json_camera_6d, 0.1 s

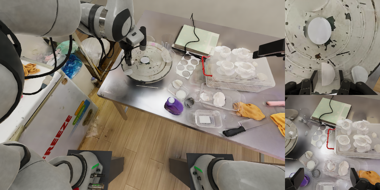R 385 -117 381, 1 -9 100, 100 6 -1, 89. L -73 -194 705, 2 43 90, 2 90 -43, 45. Camera 701, -1 -42 -91
{"right": {"position": [0.385, -0.117, 0.381], "rotation": [0.063, -0.994, -0.087, 0.998, 0.063, -0.006], "gripper": 0.089}, "left": {"position": [-0.073, -0.194, 0.705], "rotation": [1.000, -0.023, -0.006, 0.018, 0.905, -0.425], "gripper": 0.045}}

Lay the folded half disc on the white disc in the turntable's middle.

{"right": {"position": [0.385, -0.117, 0.381], "rotation": [0.063, -0.994, -0.087, 0.998, 0.063, -0.006], "gripper": 0.089}, "left": {"position": [-0.074, -0.190, 0.713], "rotation": [1.000, -0.024, -0.007, 0.019, 0.907, -0.421], "gripper": 0.045}}
